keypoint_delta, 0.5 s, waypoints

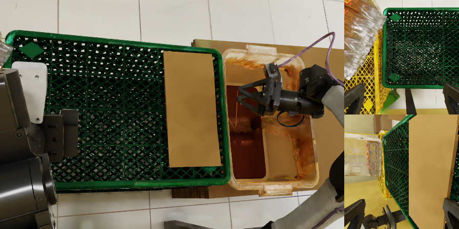R 414 748 257, -89 41 19, 42 91 2, 89. L -67 541 112, -3 88 47, 100 0 6, 90. Camera 862, 28 93 24, 96 -29 0

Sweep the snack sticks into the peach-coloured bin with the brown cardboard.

R500494500497498499503505501 L500500500
